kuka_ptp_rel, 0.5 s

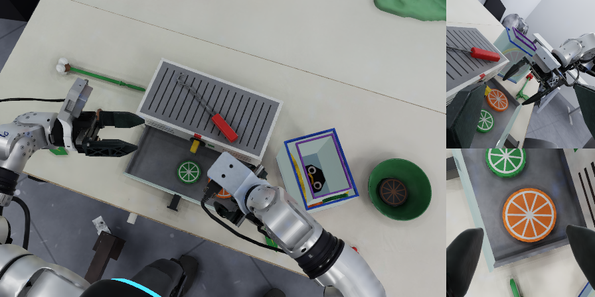R joints -74 -38 53 -13 57 69 17, 261 19 60, 12 53 -84, 98 -21 0, 71. L joints -5 74 13 6 -82 41 -67, 255 191 171, 42 -91 -3, -68 -34 64, 75. Camera 135 -28 827, 24 11 -96, 44 -90 0

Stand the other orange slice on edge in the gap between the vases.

R: PTP_REL {A1 -2.24, A2 2.68, A3 2.43, A4 4.19, A5 -1.21, A6 0.21, A7 1.91}
R: GRIP(71.9)
L: GRIP(75.8)
